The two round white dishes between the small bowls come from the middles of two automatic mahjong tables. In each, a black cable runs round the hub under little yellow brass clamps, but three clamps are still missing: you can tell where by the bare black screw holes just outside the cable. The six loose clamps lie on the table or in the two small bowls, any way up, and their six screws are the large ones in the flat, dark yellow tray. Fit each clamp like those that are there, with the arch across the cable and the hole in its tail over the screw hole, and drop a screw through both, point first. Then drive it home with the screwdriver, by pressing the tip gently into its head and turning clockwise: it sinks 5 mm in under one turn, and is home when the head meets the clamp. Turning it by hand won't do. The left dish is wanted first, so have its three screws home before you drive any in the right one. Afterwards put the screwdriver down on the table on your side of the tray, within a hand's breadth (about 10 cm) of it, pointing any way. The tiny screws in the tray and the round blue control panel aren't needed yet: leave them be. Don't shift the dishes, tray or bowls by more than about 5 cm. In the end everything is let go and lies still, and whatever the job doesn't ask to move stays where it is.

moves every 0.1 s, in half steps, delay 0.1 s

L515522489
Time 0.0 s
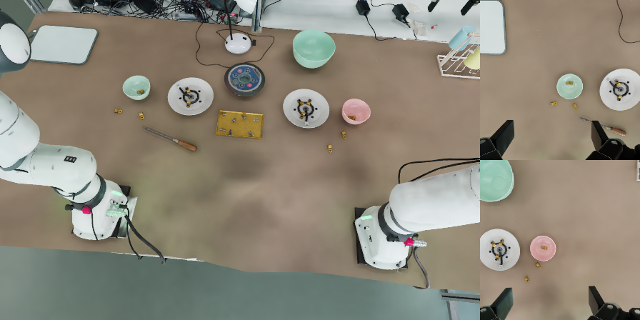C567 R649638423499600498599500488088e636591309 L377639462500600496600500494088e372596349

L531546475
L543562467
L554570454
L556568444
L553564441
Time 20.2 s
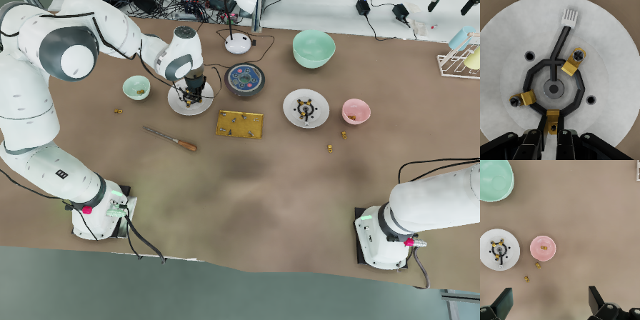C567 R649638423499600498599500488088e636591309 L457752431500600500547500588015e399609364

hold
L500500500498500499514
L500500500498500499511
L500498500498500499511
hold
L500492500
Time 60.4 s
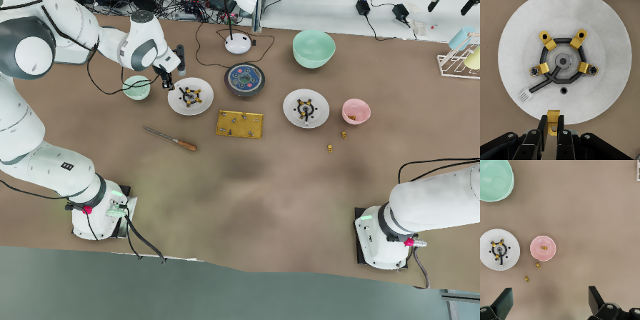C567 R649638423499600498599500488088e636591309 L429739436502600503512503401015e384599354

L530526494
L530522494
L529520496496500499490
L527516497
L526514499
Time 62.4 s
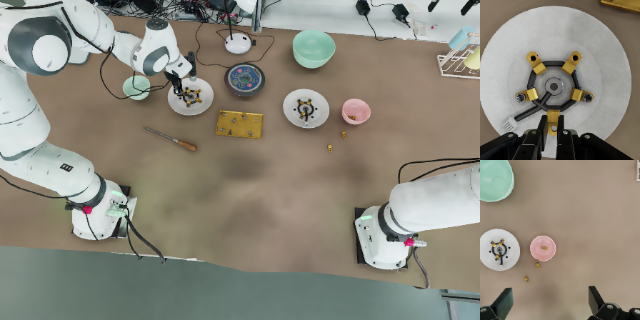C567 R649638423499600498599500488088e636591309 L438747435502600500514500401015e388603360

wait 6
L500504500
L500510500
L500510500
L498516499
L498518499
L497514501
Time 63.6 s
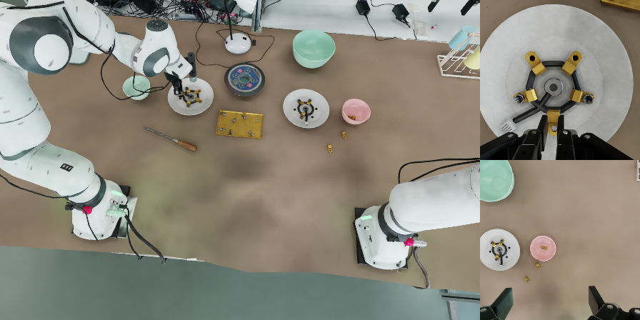C567 R649638423499600498599500488088e636591309 L438748434503600500514499401015e388603361

L497510501
L497506503
L497502503
L497500503
L497500503
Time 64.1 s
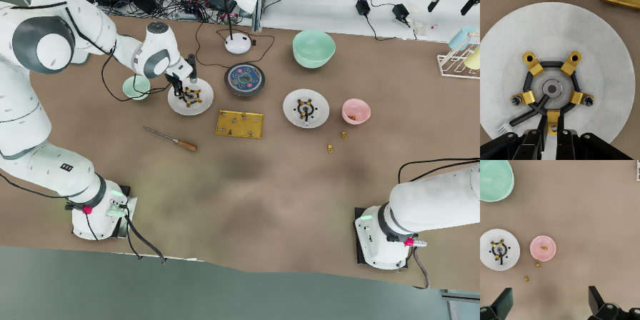C567 R649638423499600498599500488088e636591309 L438750434503600500514499401015e388604362

L497500503
L496500500
L496500500
hold
L498504499
L501506498
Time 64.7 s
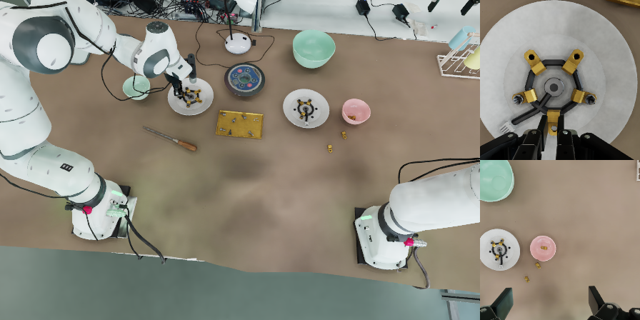C567 R649638423499600498599500488088e636591309 L437750435503600500513500401015e388604362

L501510498
L503512499
L503512499
L503512499
L503508499
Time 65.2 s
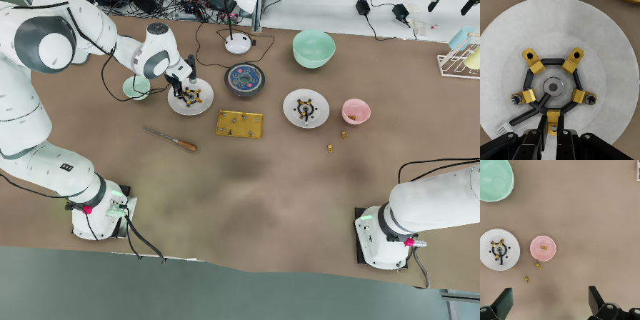C567 R649638423499600498599500488088e636591309 L437751435502600500513500401015e389605363

L503506499
L501504498
L501504498
L501504498
L501504498
L501504498
L501504498
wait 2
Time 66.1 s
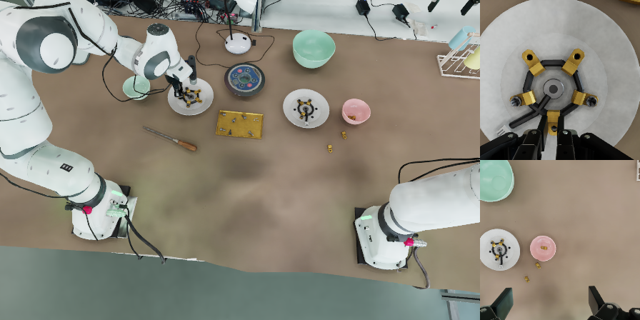C567 R649638423499600498599500488088e636591309 L438752435503600500513500401015e389605363

L500500500499498502514
L499498502502498501511
L500496500500500500511
hold
L501490498
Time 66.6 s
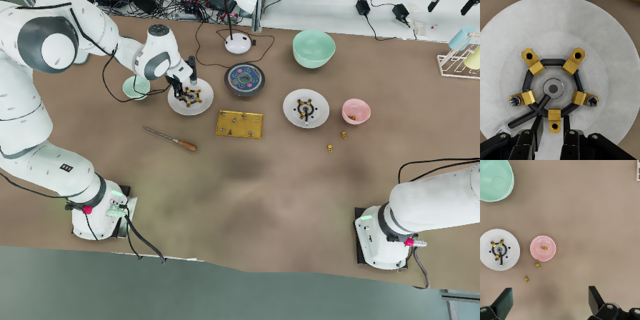C567 R649638423499600498599500488088e636591309 L437752435502600500514500401026e389605363

L503482499
L501464498
L501448498
L498450493
L498456489
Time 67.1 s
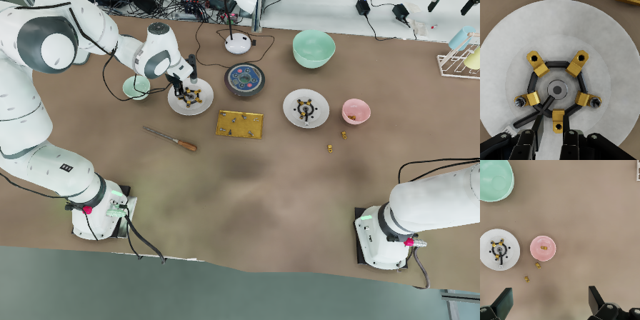C567 R649638423499600498599500488088e636591309 L438751436502600501514501401025e389605363

L498466484
L498474482
L498480482
L498480482
L498480484
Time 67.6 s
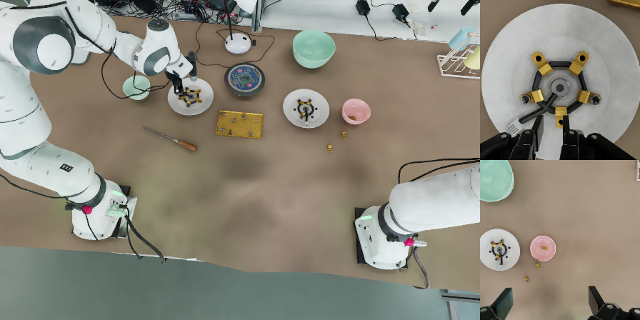C567 R649638423499600498599500488088e636591309 L438748436502600501514501401025e389604361

L499484487
L495490490
L494498493
L495502496
L498504499
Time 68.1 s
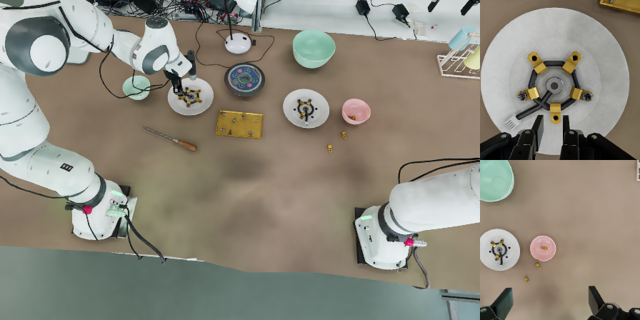C567 R649638423499600498599500488088e636591309 L438745434502600500513500401025e388602359

L502504501
L505502504
L505502504
L505502504
L502502505
L502502505
L502502505
L502502505
L523482490498506489500
L542460473497514475500
L558454456494518470500
